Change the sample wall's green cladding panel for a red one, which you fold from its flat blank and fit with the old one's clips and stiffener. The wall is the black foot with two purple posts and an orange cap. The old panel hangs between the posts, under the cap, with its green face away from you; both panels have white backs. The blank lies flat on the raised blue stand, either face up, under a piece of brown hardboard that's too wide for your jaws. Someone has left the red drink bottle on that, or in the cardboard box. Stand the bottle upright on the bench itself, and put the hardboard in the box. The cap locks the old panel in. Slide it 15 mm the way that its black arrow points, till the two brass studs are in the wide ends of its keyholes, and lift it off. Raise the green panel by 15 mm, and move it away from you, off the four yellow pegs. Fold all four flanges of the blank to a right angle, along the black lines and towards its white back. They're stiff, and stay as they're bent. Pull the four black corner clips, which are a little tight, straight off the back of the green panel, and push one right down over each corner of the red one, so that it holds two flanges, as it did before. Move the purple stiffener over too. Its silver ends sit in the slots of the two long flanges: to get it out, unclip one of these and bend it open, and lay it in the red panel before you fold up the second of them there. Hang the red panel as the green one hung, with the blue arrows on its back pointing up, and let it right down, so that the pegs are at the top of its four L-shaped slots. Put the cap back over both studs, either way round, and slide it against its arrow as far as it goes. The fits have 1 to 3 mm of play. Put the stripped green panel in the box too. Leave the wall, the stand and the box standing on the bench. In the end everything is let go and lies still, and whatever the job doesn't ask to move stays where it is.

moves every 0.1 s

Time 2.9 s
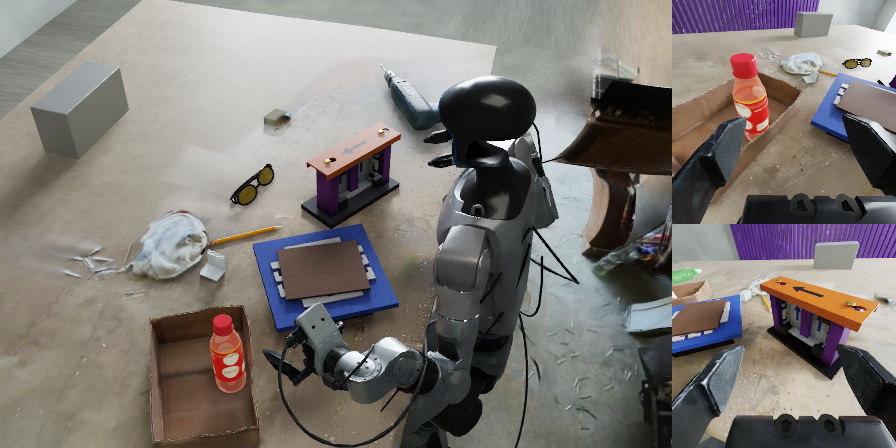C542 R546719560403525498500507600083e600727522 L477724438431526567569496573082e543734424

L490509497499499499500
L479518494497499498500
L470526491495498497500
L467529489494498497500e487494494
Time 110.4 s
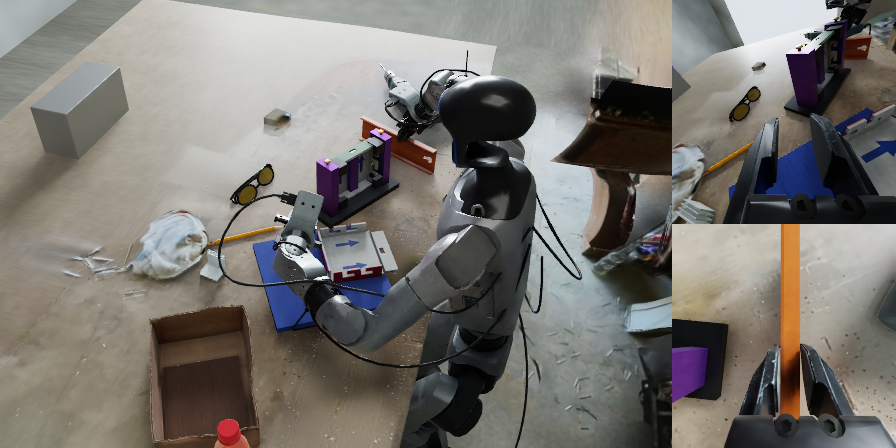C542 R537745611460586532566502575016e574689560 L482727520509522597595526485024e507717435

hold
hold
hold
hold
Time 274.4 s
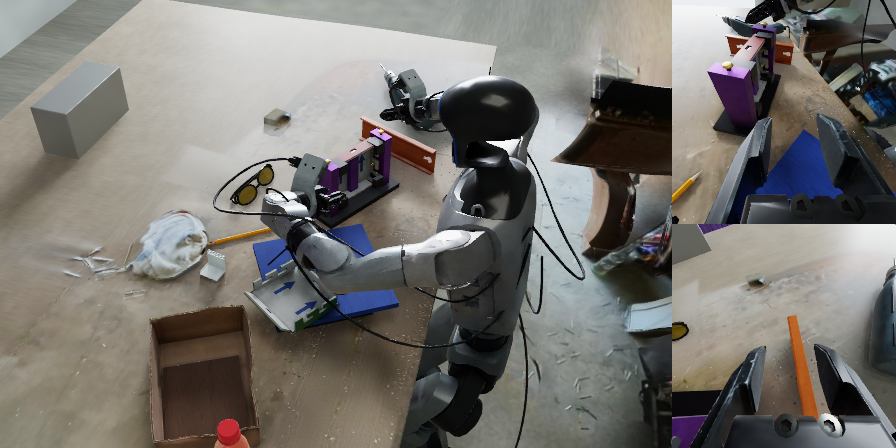C542 R529730615437552558572511568041e588692557 L499724529558537573580490441036e499701455

R518514505487494474500
R521517500486496476500
R524518494485497477500
R522515492485497479500
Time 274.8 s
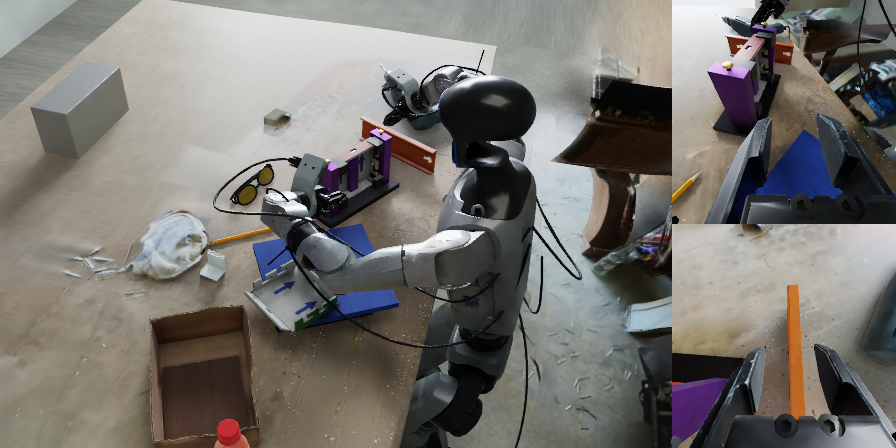C542 R531735613449575542567503575041e579689559 L499724529558537573580490441036e499701455

R524517491485499481500
R522514492488500485500
R518507498493502491500
R511502501497503496500
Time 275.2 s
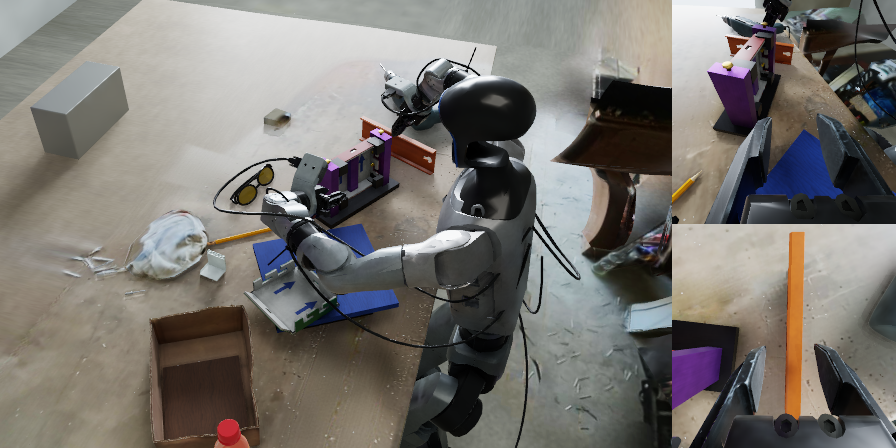C542 R535740610462587531564501577041e573689560 L499724529558537573580490441036e499701455

R505497503499503500500
R502495503500503502500
R501495503500502503500
R501494503500502503500
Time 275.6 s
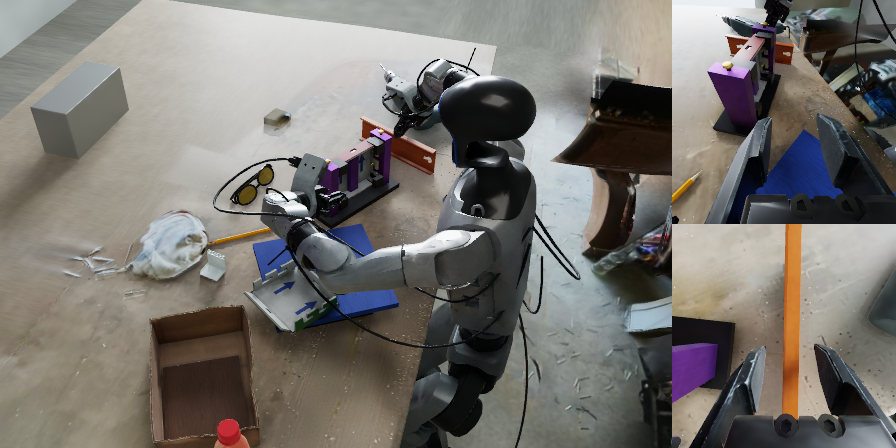C542 R536740610464588530565500576041e573689560 L499724529558537573580490441036e499701455

R500493504500502503500
R500493504500503503500
R500493504501503503500
R501494504501503502500
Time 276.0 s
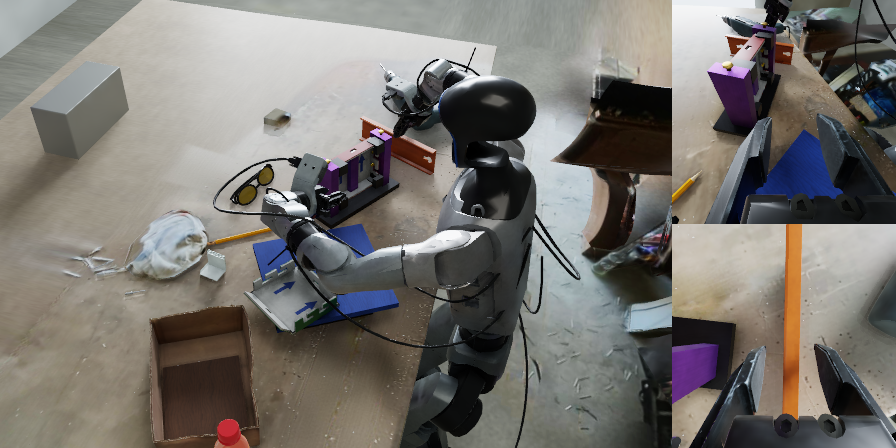C542 R536740610464588530565500576041e573689560 L499724529558537573580490441036e499701455

R501494503500503503500
R499493504500503504500
R499493503500502504500
R499493504500502504500
R499493504500502503500
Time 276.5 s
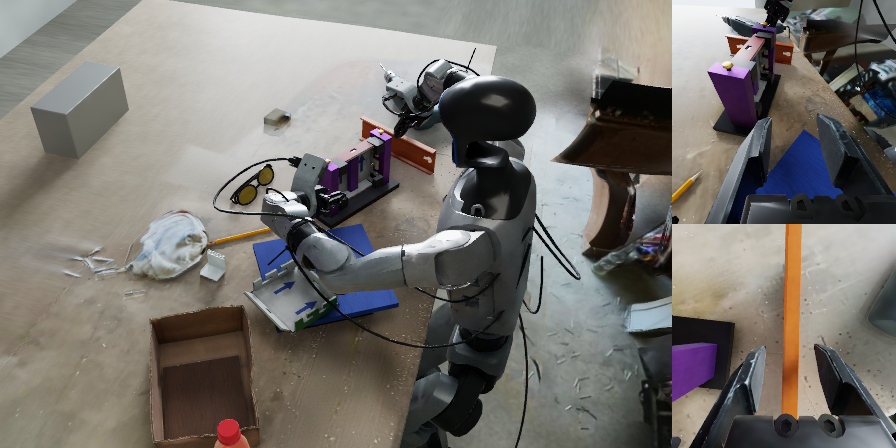C542 R536740610463588530564500577041e573689560 L499724529558537573580490441036e499701455

R500493504500503503500
R501494504500503502500
R501495503500503502500
R501495503500503503500
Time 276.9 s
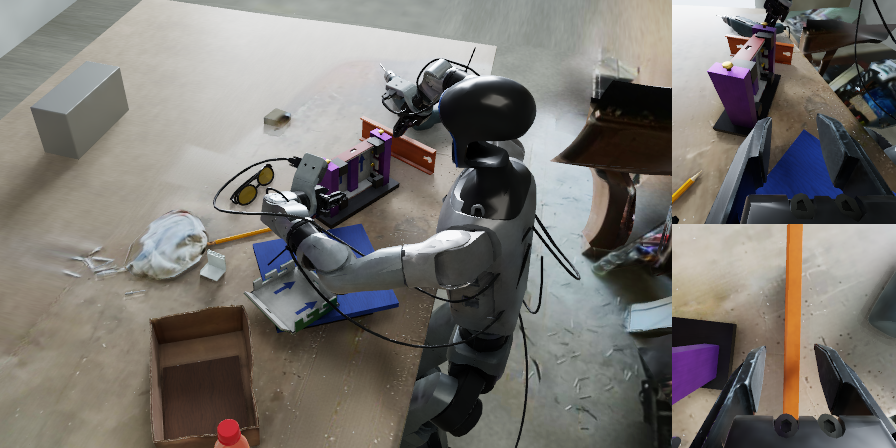C542 R536740610464588530565500576041e573689560 L499724529558537573580490441036e499701455

R501495503500502503500
R500494503500502503500
R499493504501502503500
R499493504500503503500
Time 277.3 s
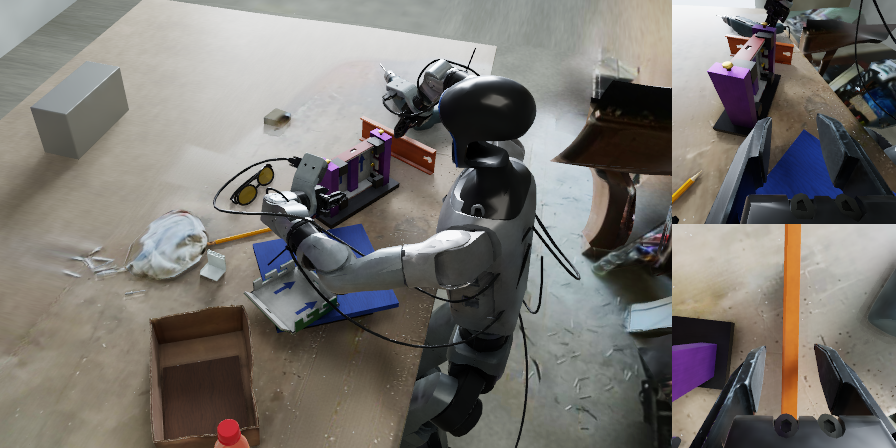C542 R536740610464588530564500576041e573689560 L499724529558537573580490441036e499701455

R499493503500503504500
R500493504500503503500
R500494503500502503500
R500493504500502503500
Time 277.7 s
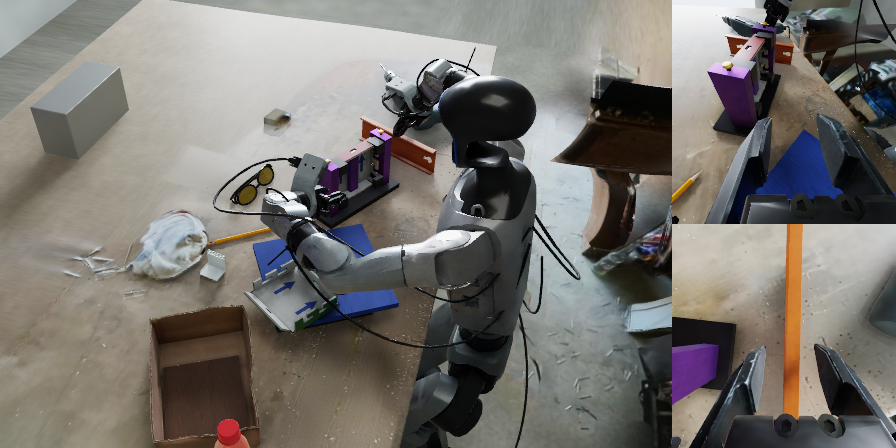C542 R536740610463588530564501577041e573689560 L499724529558537573580490441036e499701455

R501494503500503503500
R501494504501503503500
R500494504501503503500
R498492504500502504500
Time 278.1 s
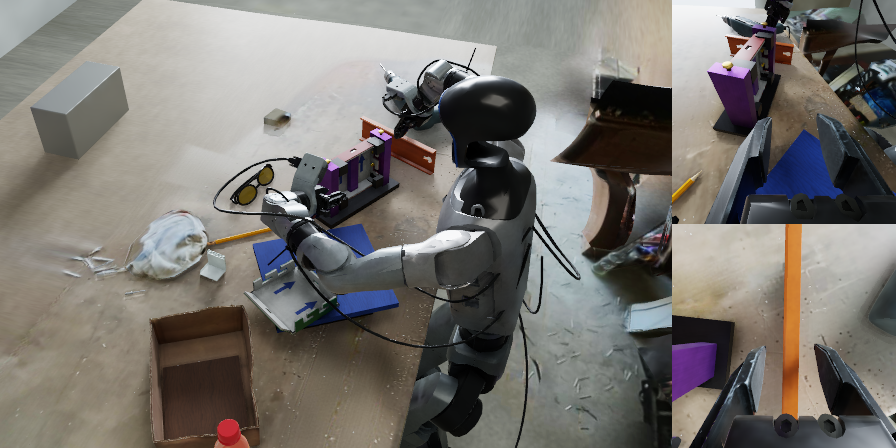C542 R536741610464588530565500576042e573689560 L499724529558537573580490441036e499701455

R499492504500502504500
R499493504500502503500
R501494504501503502500
R502494504501503502500
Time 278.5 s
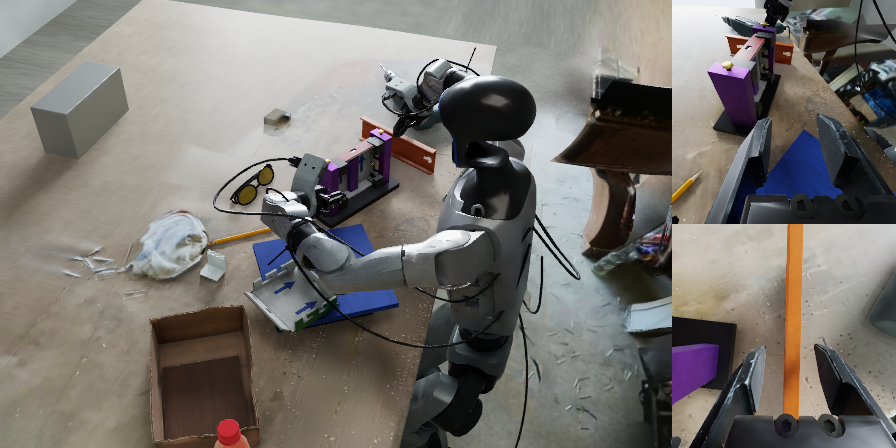C542 R536740610464588530564500577042e573689560 L499724529558537573580490441036e499701455

R500494503500503503500
R500493503500503504500
R500493504500503503500
R499493503500502504500
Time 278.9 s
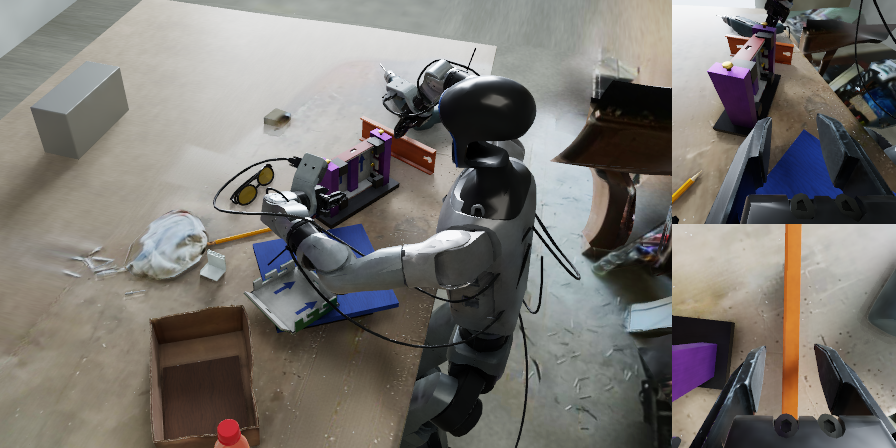C542 R536740610464588531565500576042e573689560 L499724529558537573580490441036e499701455

R500493504500502503500
R500494503500502503500
R501493504500503503500
R501493504500503503500
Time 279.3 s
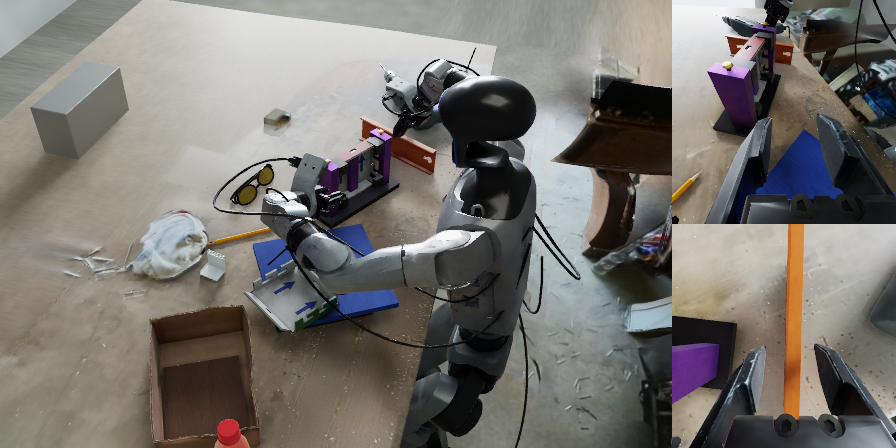C542 R536740610463588530564501577042e573689560 L499724529558537573580490441036e499701455

R501494505500503503500
R501501506502504503500
R502508508503505504500
R500511507502505505490
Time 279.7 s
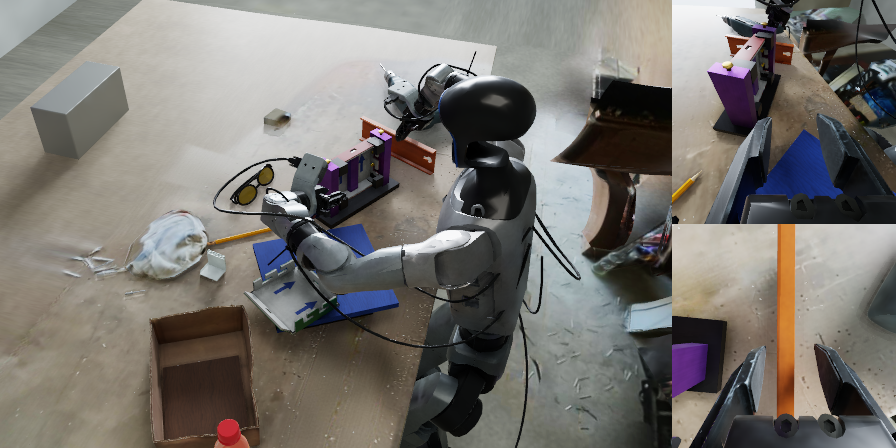C542 R538744611464588532566499575040e574690560 L499724529558537573580490441036e499701455

R495508505501503506490
R497502505501503505494
R501497506501503503500
R501494505501503503500
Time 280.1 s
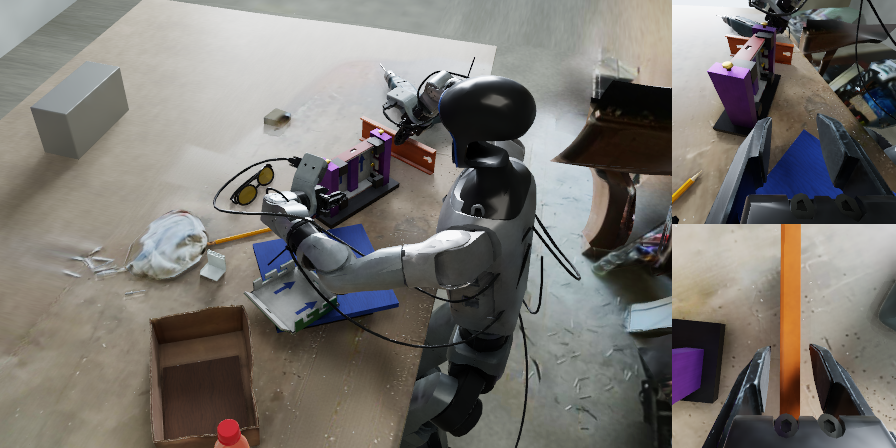C542 R537747611463587533566500575033e574692559 L499724529558537573580490441036e499701455

R500493504500503503500
R499494504500503503468
R500493504500503503468
R500494504500503503482
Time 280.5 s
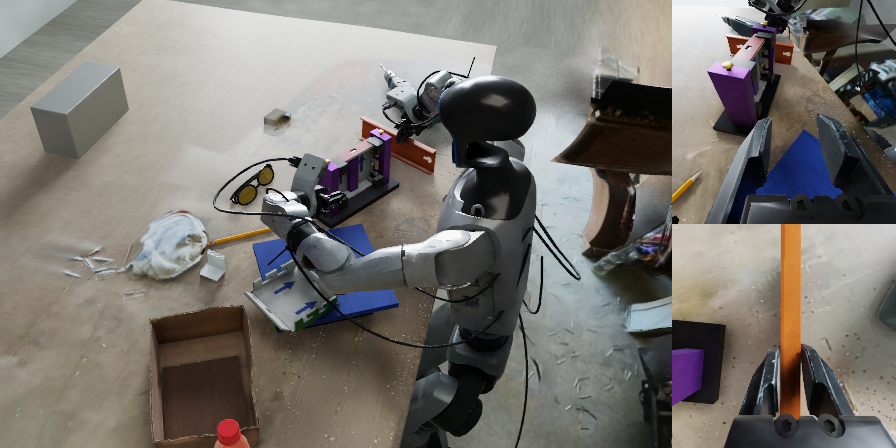C542 R536746611463587533566500575016e573692559 L499724529558537573580490441036e499701455

R500494504500503503485
R501494505500503503485
R500494504500503503485
R500486504500503503490
R500477504500502503490
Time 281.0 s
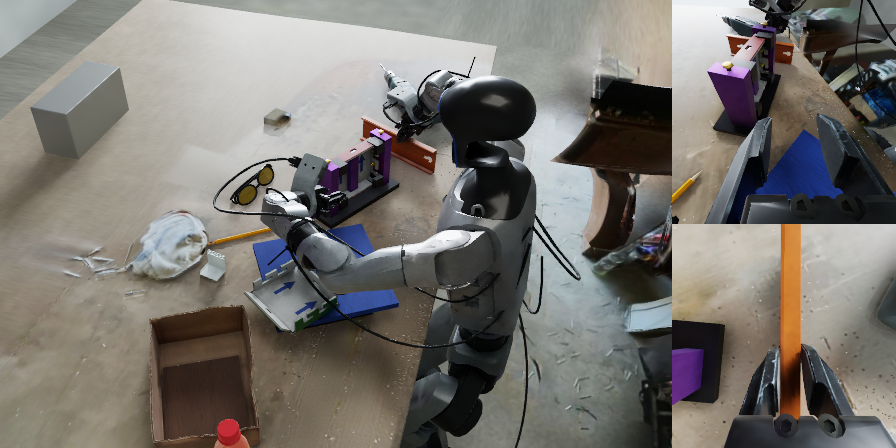C542 R537746611463587533566500575016e574692559 L499724529558537573580490441036e499701455

R500474504500502503490
R500475504501502503490
R500484502500502503490
R499487504501503503490
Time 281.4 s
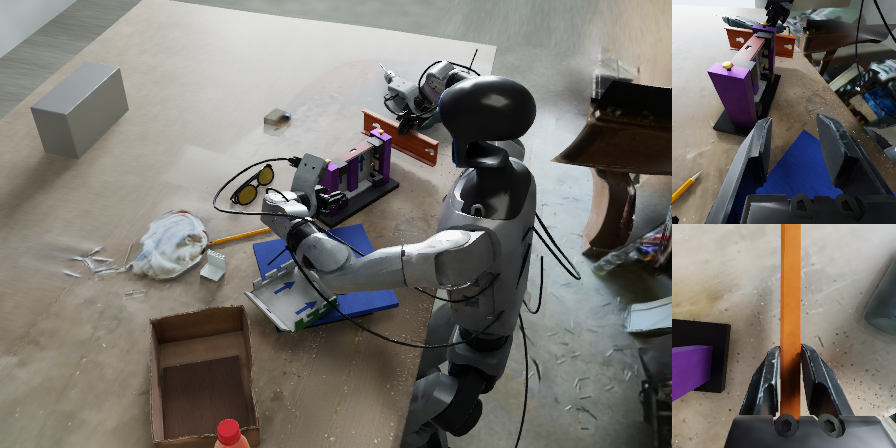C542 R537741611464587532566499575016e574689560 L499724529558537573580490441036e499701455

R498491504500503504490
R498490505501503504490
R498491504501502504490
R498491504501502504490
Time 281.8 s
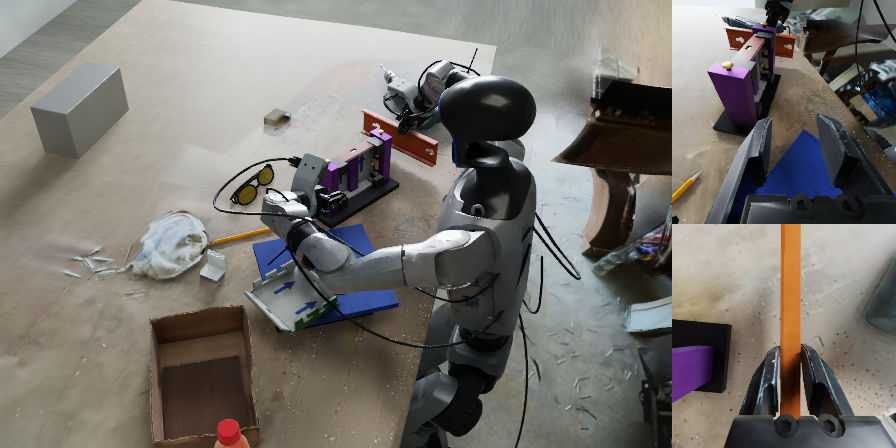C542 R537741611464587532566499575016e574689560 L499724529558537573580490441036e499701455

R499491504500503504490
R499491505501503504490
R499491505501503504490
R499491505501503504490
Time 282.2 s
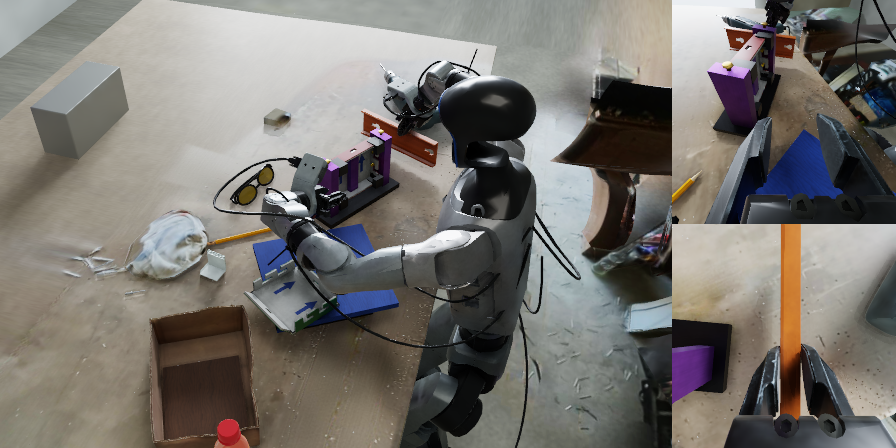C542 R537741611464587532566500575016e574689560 L499724529558537573580490441036e499701455

R499491505501503504490
R499491505501503504490
R499491505500502504490
R500491505500502504490
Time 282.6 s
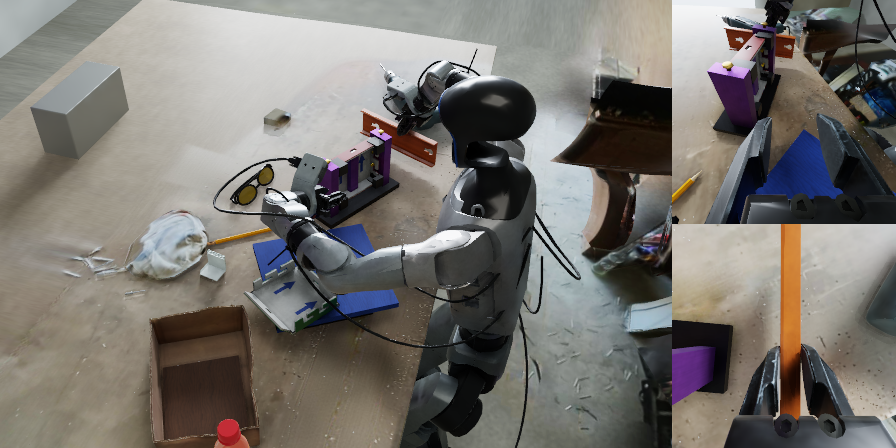C542 R537740611463587532566500575016e574689560 L499724529558537573580490441036e499701455

R500491505501503503490
R501493505501503503490
R501492505501503503490
R500492504500502504490
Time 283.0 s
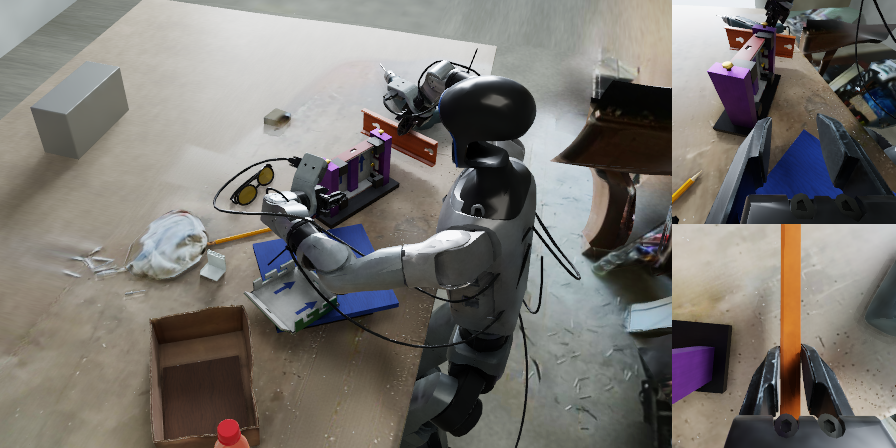C542 R537741611463587533566500575016e574689560 L499724529558537573580490441036e499701455

R500491505501503504490
R500491505501503503490
R500491505501503503490
R499491505501503504490
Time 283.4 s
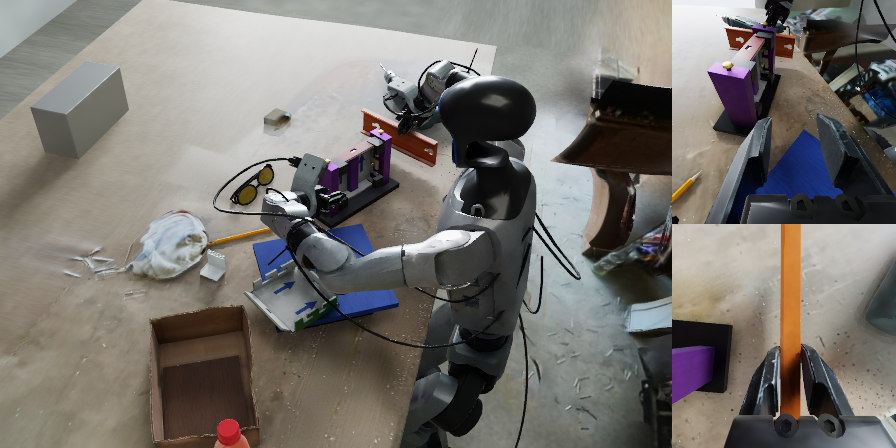C542 R537741611463587533566500575016e574689560 L499724529558537573580490441036e499701455

R499492505501502504490
R499492505501502504490
R499491505501502504490
R500492504500503503490
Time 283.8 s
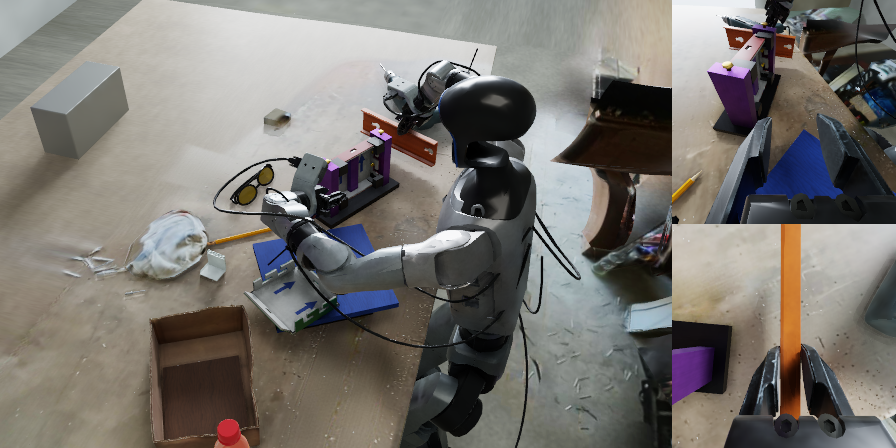C542 R537741611463587533566500575016e575689560 L499724529558537573580490441036e499701455

R500492504500503503490
R495490500505497501490 L501498502498499499500
R488489495510491499490 L502496504496497498500
R484474493518487496490 L504494506495497498500
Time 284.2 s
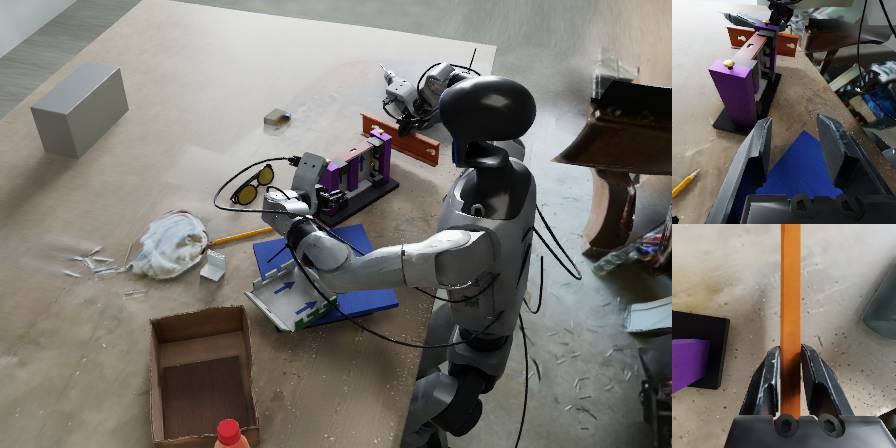C542 R536740609466587536560491579016e577688559 L499724529557539573581488443036e498701455

R482458495525486494490 L505492507495497498500
R481446495530486493490 L503493506495497498500
R476447488530486493490 L504494505495498498500
R475449484531487494490 L504495505495499498500
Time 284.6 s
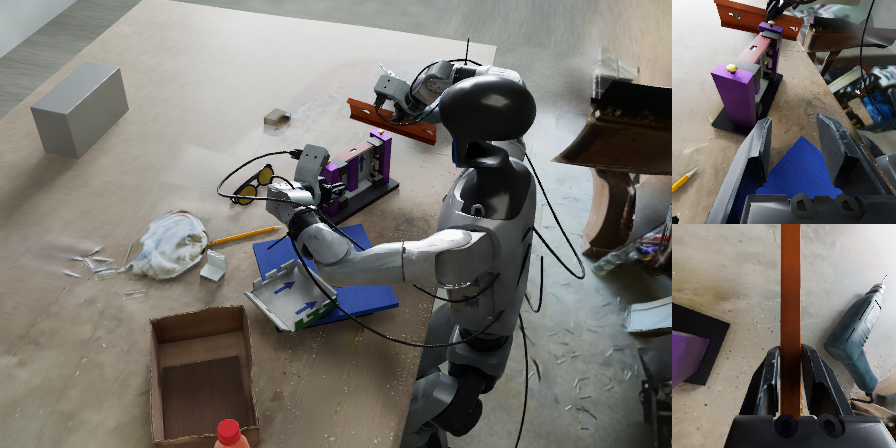C542 R531726605467575558541456580016e581680558 L500722531555542572583483447036e498698456

R477453481532487494490 L504496505495499498500
R477460477532486496490 L503497504496498498500
R478463475533485497490 L501497503496497498500
R477469472532483500490 L501496503497498499500
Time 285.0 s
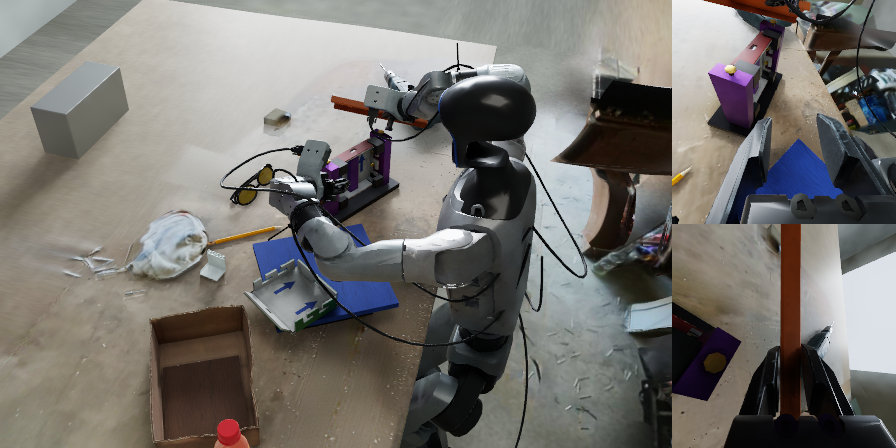C542 R523717595459554574521427565016e582678557 L501721532554544571584479450036e498696458

R479474470532481500490 L502495504497499499500
R480478469531479502490 L503496504497499499500
R481482468530478503490 L501496503497498499500
R484485469528477504490 L500497502497498499500
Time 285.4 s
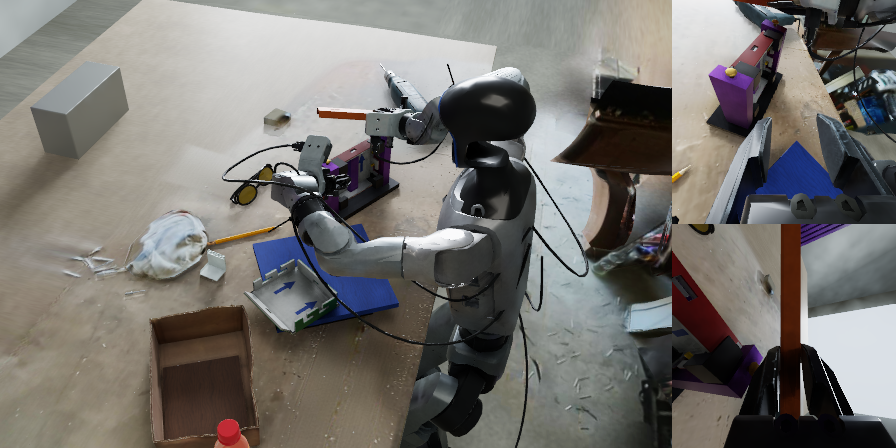C542 R517713583439529574506409540016e582680558 L501720533553546571584476452036e498695459

R484486470526476506490 L501497503
R486488472523475506490 L502497503498499499500
R486489473521474507490 L501497503
R486492475519472506490 L501497502498498499500
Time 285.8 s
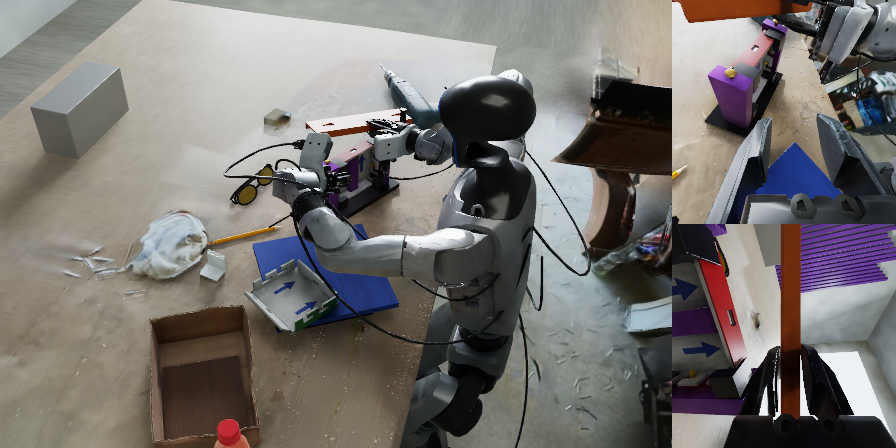C542 R514713572418509556501402518016e584681557 L502719534553548570585474454036e498694460

R486496476517471504490 L501496503
R488503482515475503490 L501496502
R491511487512480502490 L501496502
R494514495508489501490 L500497501
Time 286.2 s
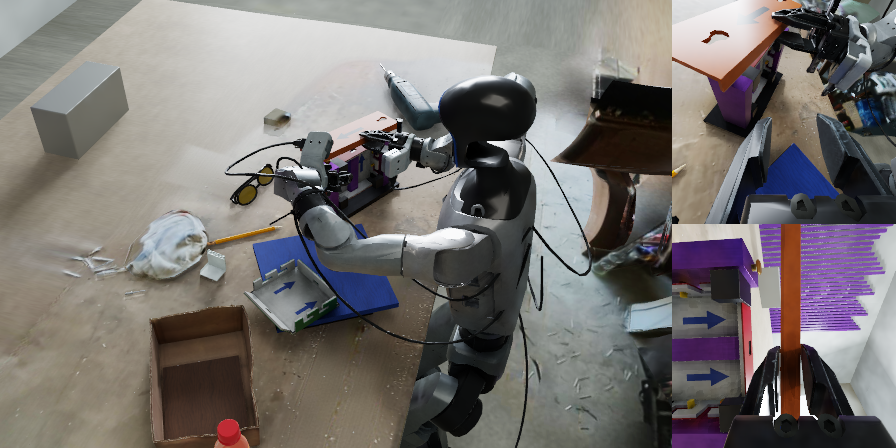C542 R510716565405501532501400504016e585683557 L502719534553548570585473455036e498693460

R497513501505495500490 L500497501
R499506504504499500490 L500497501
R499499505503501501490 L500497501
R499496505503501502490 L500497501
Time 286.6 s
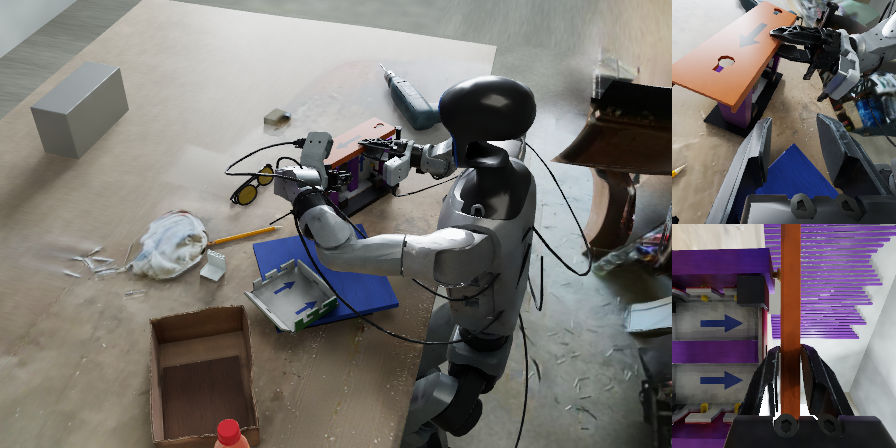C542 R510720564404501528499400502016e586686557 L502719534553548570585473455036e498693460

R499496506502502502490 L500497501
R499495506 L500498500
R499494506
R499494506
R499494506
R499494506
R499494506
R499494506
R499494506
R499494506
R499494506
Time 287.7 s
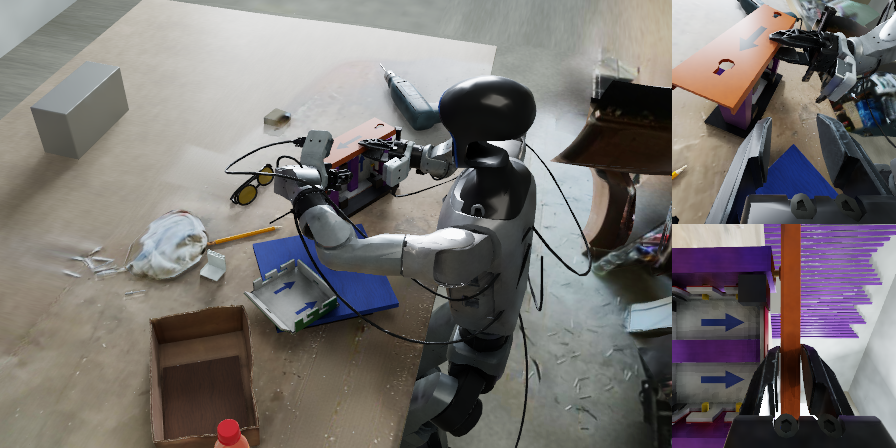C542 R510720564404501529500400502016e586687557 L502718535553548570585474454036e498693460

R499494505
R499496503
R500498502
R500499502
R500499502
R500499502
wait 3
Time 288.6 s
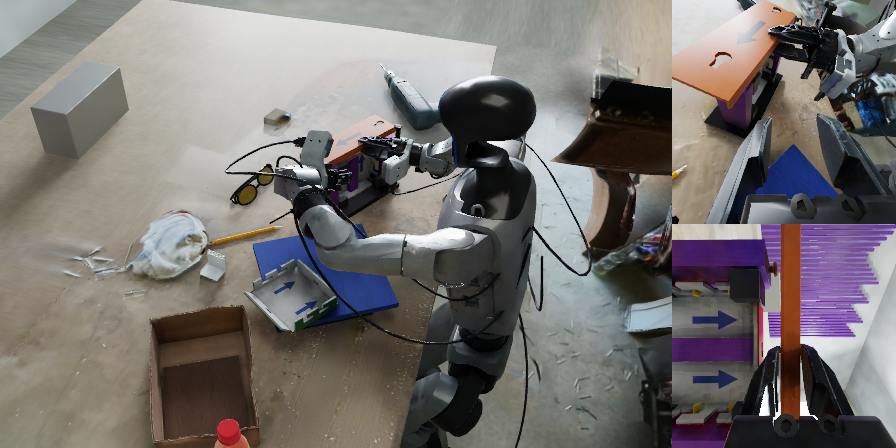C542 R510719565404499529501400501016e586687557 L502718535553548570585474454036e498693460

R500500500
R499502499501501501490
R499503498
R499503496502501502490
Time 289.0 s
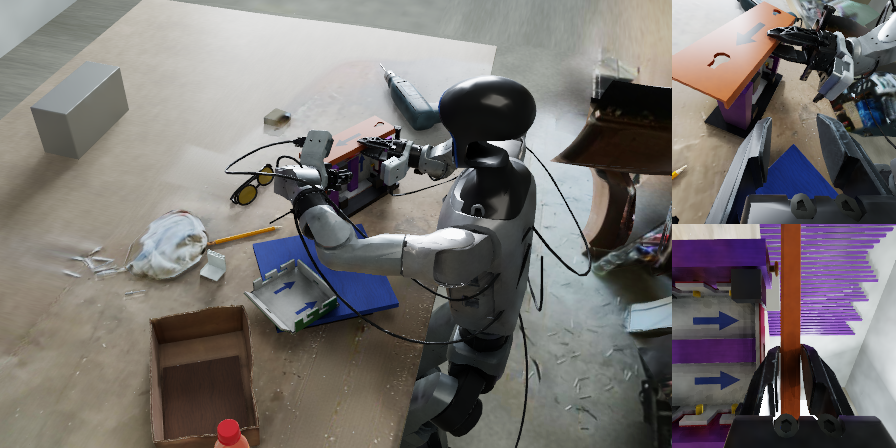C542 R510720565405499531502400501016e586688558 L502718535553548570585474454036e498693460

R499502497
R499501497
R499499498
R500500498
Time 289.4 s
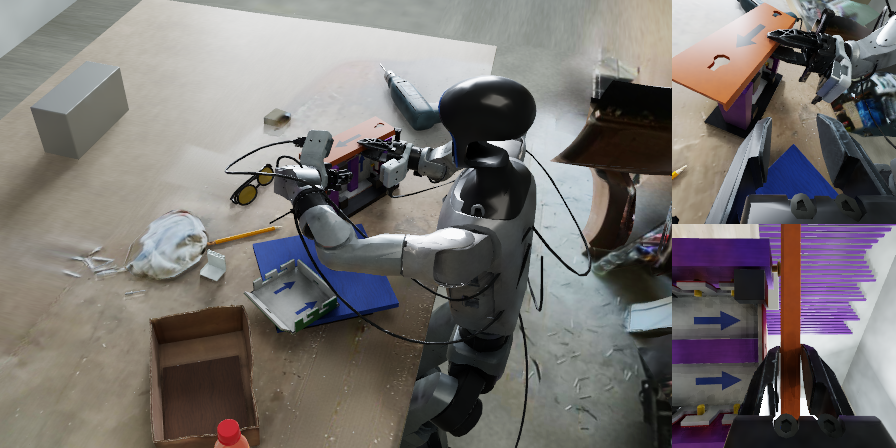C542 R510720565405497532503400500016e585690558 L502718535553548570585474454036e498693460

R499500498
hold
hold
hold
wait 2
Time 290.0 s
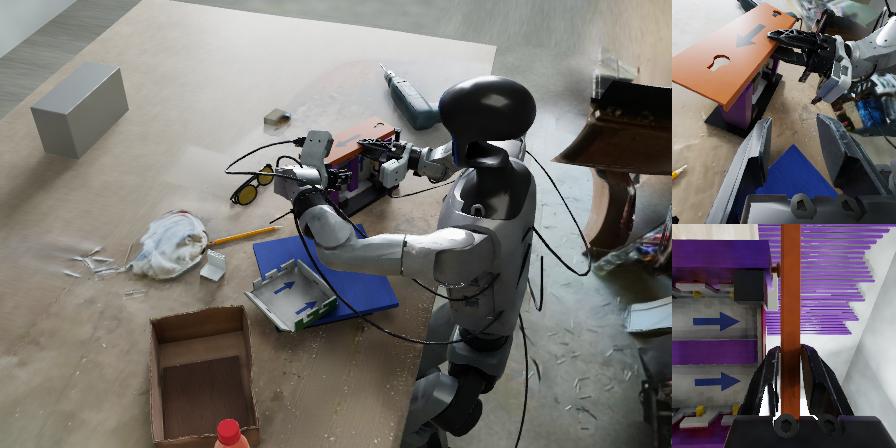C542 R510720565405497531503400499016e585690558 L502718535553548570585474454036e498693460

hold
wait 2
R501502498499499499490
R502503496499498498490
R502505495499498498490
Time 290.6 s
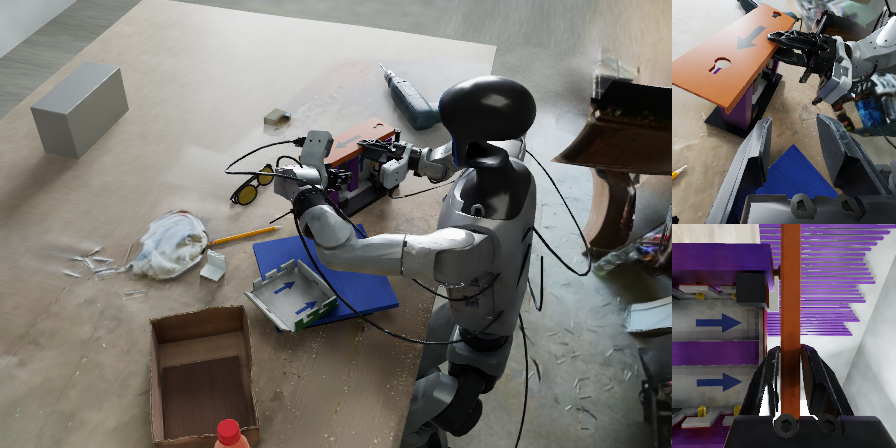C542 R510721564405498530502400499016e585690558 L502718535553548570585474454036e498693460

R503506494499497498490
R503506496
R502504498
R502502500
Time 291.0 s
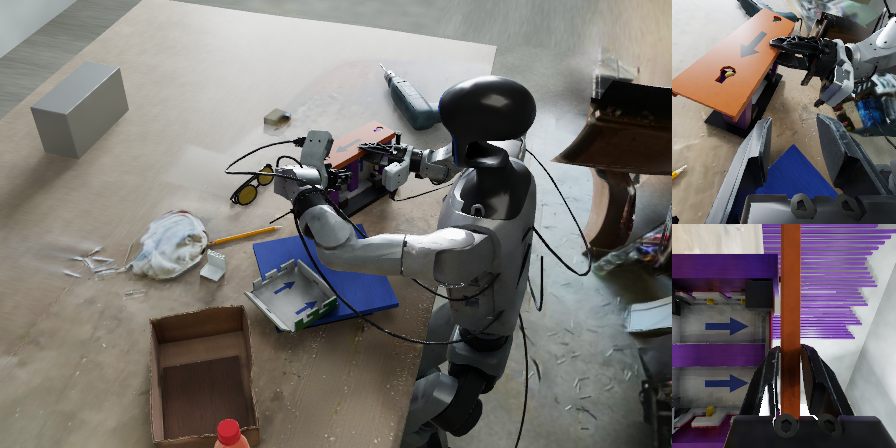C542 R510722563404499528501400500016e586690557 L502718535553548570585474454036e498693460

hold
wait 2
R501503500
R501505500
R501506501
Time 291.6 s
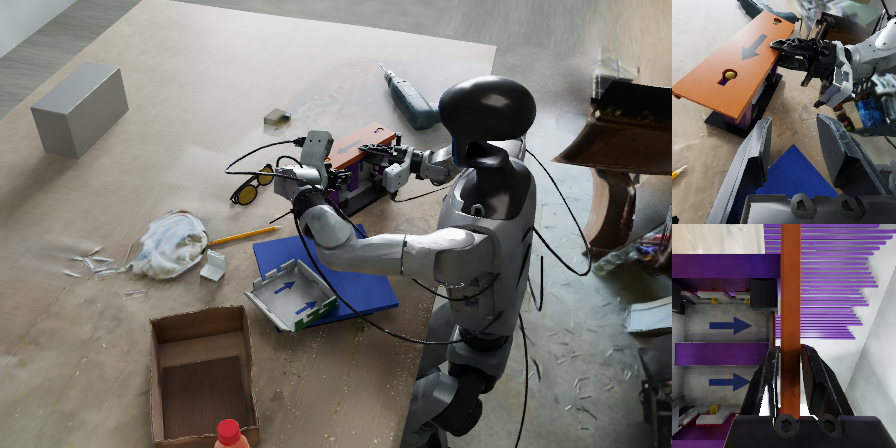C542 R510723563404499528501400500016e586690557 L502718535553548570585474454036e498693460

R501506501
R502505502
R502504501
R502504501
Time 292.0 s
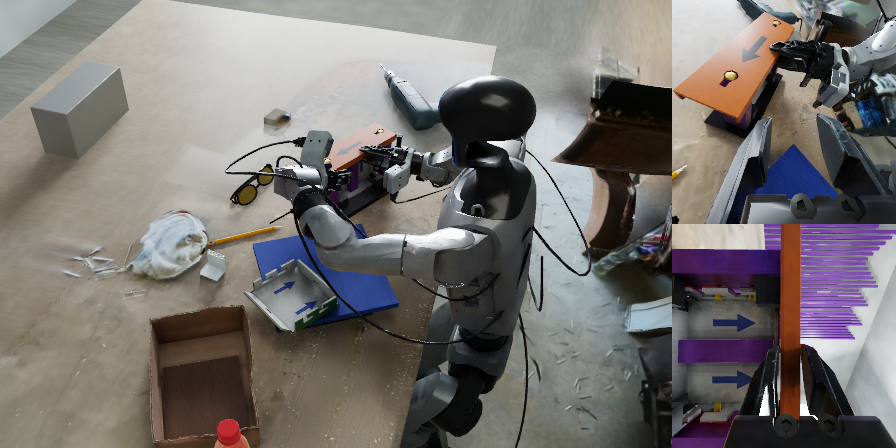C542 R511724563404499528501400500016e586691557 L502718535553548570585474454036e498693460

R502503501
R502504502
R502504501
R501505500
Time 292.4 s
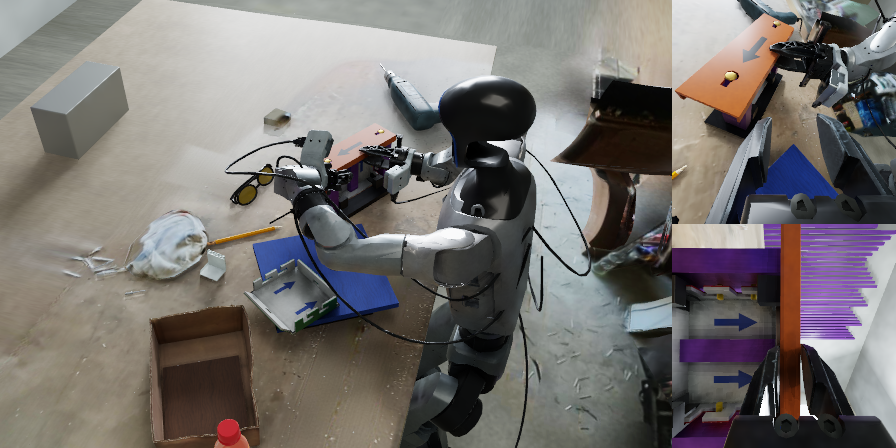C542 R511724564404498528502400500016e586692557 L502718535553548570585474454036e498693460

R501506500
R501505500
R501504500
R501503500
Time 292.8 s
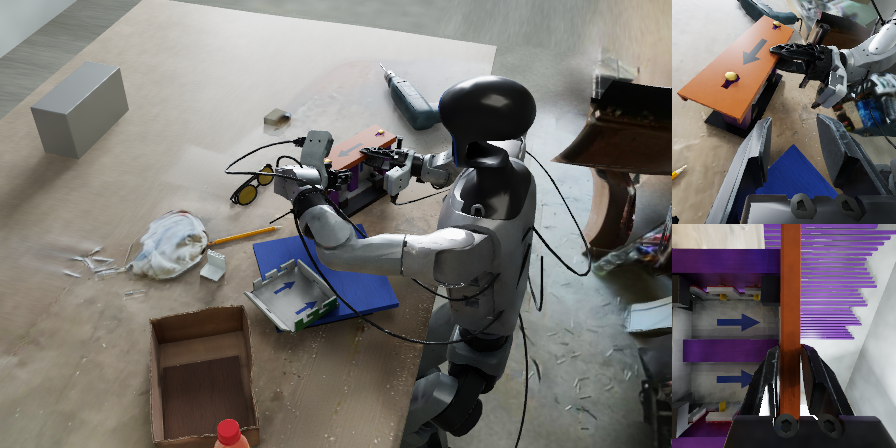C542 R511725563404498528502400500016e586692557 L502718535553548570585474454036e498693460

R501503500
R501503500
R500503500
R500502500
R500502500
R501502500
R501502500
R500502500
R500502500
R500502500
R500502500
R500502500
R501502500
R500502500
R500502500
R500502500
R501502500
R501502500
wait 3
R502502502
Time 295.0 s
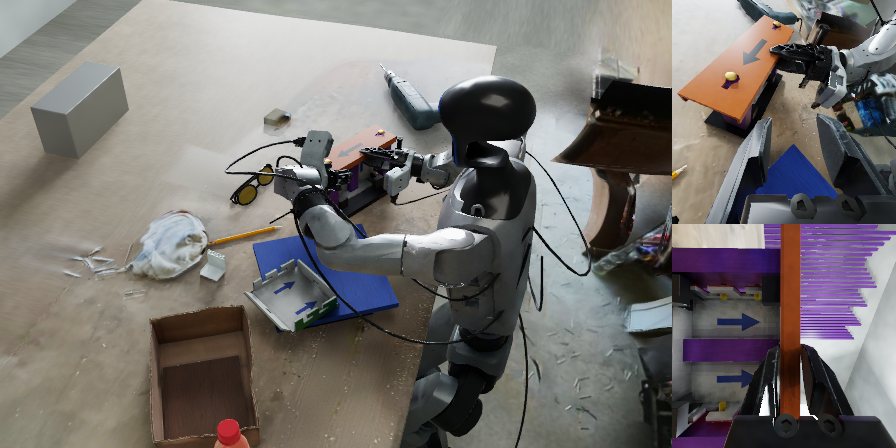C542 R511725563404498528501400499016e586692557 L502718535553548570585474454036e498693460

R504502504498501499490
R506502506
R508502509
R509502509
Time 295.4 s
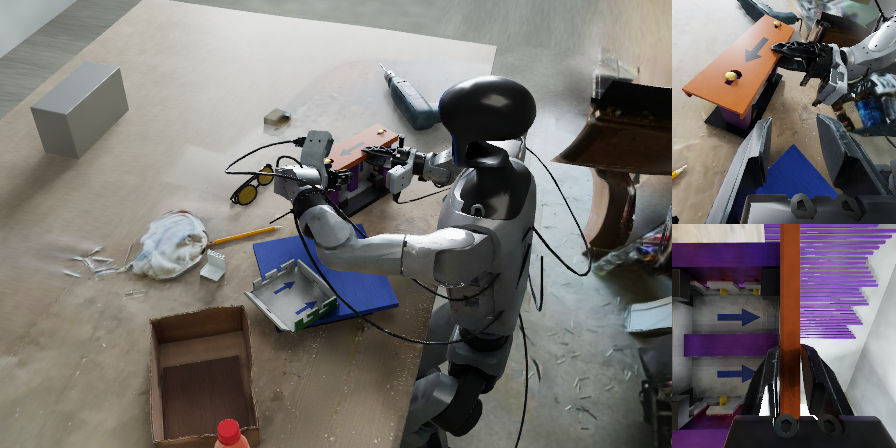C542 R513725565404499528501400501016e586691557 L502718535553548570585474454036e498693460

R509502509
R507502506
R504502503
R503502503
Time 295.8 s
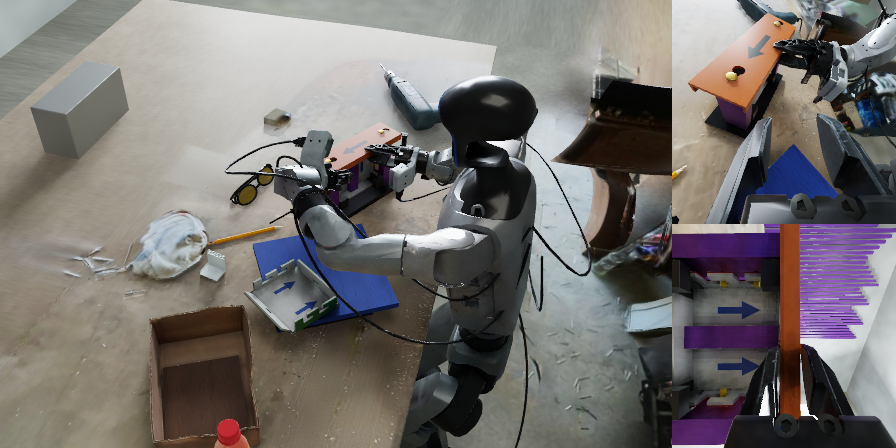C542 R514725566404499527501400501016e587690557 L502718535553548570585474454036e498693460

R503502503
R503502503
R503502503
R503502503
R503502503
R502501502
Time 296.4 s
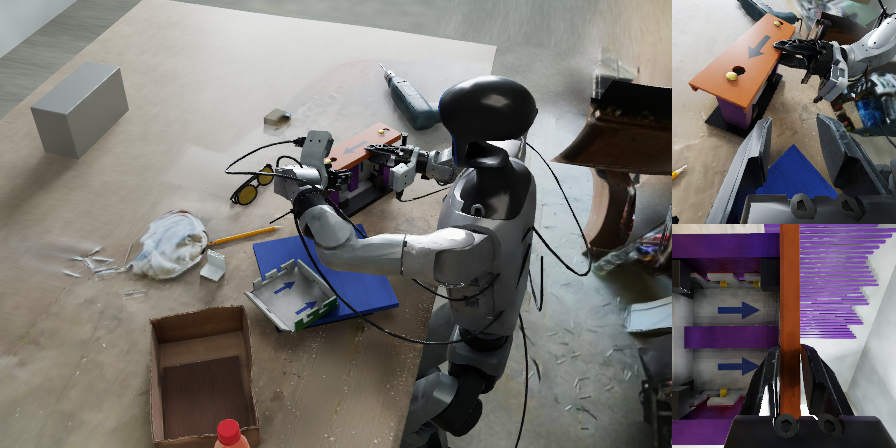C542 R514725566404499527501400501016e587690557 L502718535553548570585474454036e498693460

R501501501500500499490
hold
hold
R501501501500500500523
R501501501500500500523
